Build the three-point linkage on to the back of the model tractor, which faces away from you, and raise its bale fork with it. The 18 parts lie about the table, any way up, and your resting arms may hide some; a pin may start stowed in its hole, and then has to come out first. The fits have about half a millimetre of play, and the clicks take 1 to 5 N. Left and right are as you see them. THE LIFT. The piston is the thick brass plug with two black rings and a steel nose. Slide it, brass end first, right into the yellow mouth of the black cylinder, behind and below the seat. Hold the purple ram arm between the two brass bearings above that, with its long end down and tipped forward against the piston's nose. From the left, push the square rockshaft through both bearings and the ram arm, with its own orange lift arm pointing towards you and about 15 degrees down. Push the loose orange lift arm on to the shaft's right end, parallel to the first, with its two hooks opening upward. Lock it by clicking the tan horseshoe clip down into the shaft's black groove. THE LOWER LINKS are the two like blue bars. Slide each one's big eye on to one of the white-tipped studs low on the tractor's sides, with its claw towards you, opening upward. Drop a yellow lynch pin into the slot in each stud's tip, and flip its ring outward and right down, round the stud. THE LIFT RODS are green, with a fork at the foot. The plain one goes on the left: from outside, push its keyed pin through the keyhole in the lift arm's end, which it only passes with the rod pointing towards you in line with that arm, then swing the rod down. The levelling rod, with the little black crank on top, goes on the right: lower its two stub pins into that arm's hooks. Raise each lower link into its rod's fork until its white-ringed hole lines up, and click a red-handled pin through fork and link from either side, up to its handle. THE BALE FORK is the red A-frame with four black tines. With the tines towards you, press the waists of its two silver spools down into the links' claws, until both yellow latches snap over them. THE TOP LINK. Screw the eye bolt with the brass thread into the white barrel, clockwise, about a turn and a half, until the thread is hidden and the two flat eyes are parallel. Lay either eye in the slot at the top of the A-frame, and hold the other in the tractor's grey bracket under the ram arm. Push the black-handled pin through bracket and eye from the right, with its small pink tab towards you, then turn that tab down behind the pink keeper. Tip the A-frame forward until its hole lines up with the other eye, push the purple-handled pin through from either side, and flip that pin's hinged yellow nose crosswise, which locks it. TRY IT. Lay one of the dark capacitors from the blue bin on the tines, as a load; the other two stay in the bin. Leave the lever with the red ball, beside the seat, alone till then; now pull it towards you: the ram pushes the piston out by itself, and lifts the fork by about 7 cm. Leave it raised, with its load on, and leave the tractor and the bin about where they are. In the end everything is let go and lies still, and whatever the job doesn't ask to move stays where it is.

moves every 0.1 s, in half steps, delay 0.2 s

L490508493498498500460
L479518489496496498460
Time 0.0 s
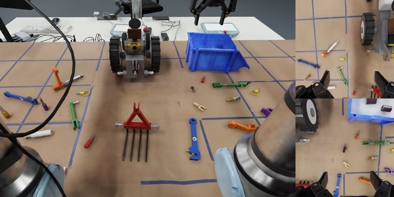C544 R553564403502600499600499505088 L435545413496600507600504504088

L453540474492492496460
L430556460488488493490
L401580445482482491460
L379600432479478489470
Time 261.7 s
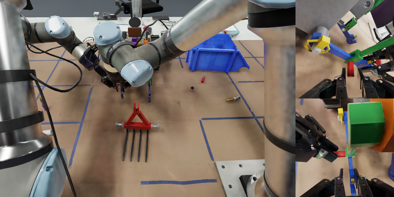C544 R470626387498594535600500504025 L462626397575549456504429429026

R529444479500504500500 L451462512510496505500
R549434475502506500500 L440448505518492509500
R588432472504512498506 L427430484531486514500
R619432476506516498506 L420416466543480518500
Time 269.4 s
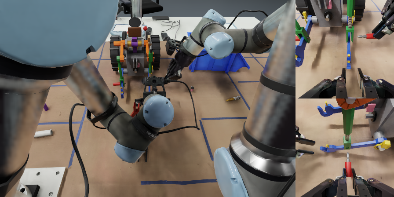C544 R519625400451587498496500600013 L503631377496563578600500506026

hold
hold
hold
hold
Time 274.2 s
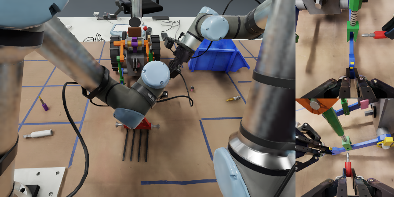C544 R518625400451583475494526596013 L502636383497583555600500506011

L500478496486500499490
L500474494482500499490
L500472494480500497490
L500470494478500497490
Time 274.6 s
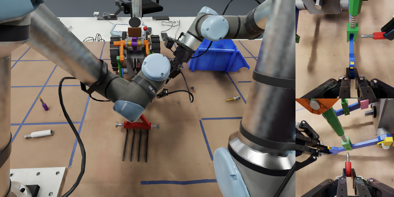C544 R518625400451583475494526596013 L502634383497586551600500506011

L500468496478500497490
L500468496480500499490
L500470496482500499490
L500472498482500499490
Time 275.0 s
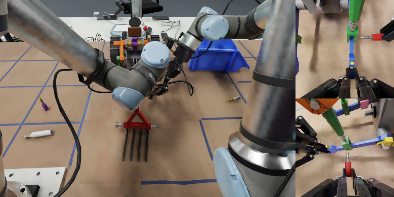C544 R518625400451583475494526596013 L502630382498591542600500506011

L502480498488500499490
L502486498492500500490
L502490500
L502494500
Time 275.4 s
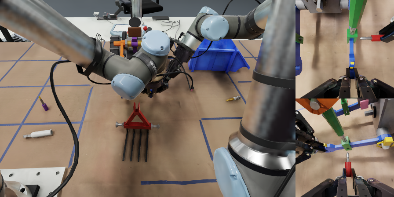C544 R518625400451583475494526596013 L502628382497593536600500506011

L500494500
L500496500
L500496500
L500496500
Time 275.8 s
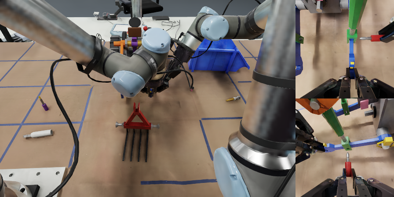C544 R518625400450583475494526596013 L503627382497594535600500506011

R498500500
R496502500500500502490
R494502500
R492502500
R490502497500500504490
R490504497
R490504497
R492506496
R492506496
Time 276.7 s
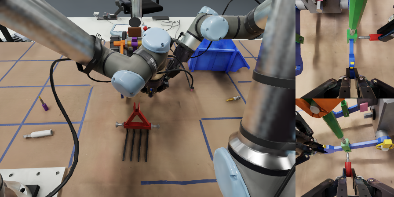C544 R517624400449583475494526597013 L503627382497594535600500506011

R492504496
R492504498
R492504498
R492504498
